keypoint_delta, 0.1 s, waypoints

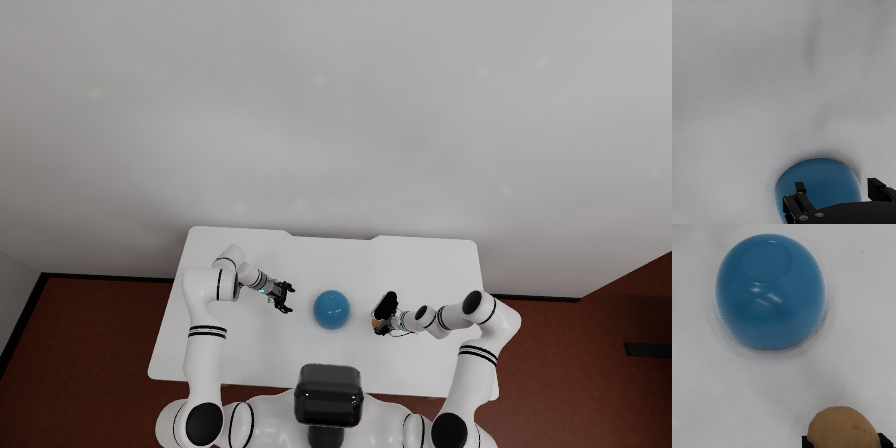R 165 1249 313, -27 94 21, 63 1 78, 51. L -153 1182 375, 42 91 -3, 8 0 100, 62. Camera 1320, 0 87 49, 100 0 0

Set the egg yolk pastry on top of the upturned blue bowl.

R471445522508501492474500487 L500500499502500506501501497
